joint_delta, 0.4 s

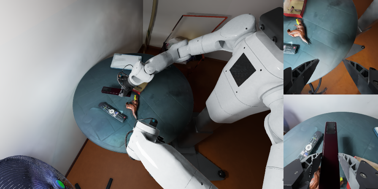R joints -46 -62 36 -90 102 33 -74, 556 -123 105, 58 -8 -81, -13 -99 1, 47. L joints 13 -33 1 -99 -16 14 -72, 366 150 120, -14 -34 -93, -92 39 0, 69. Camera 398 336 753, 3 -57 -82, -100 -5 0

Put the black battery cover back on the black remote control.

R561351502749447395492490 L478500528500487497511501
